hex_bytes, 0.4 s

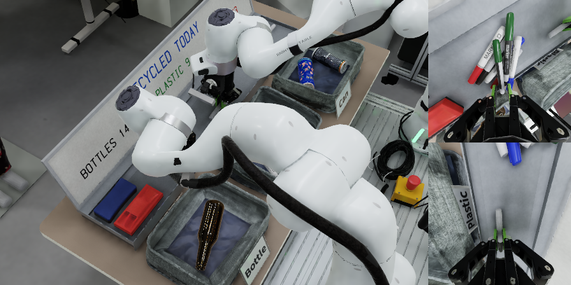R 34 1141 1020, 1 100 1, -86 0 51, 14. L -69 1119 785, 32 93 16, 75 -36 56, 29. Camera 1199, 1 80 60, 100 -1 0

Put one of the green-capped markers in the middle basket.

79B80668E8077FF8EDFF77F98217B87FF7F87FEFFF
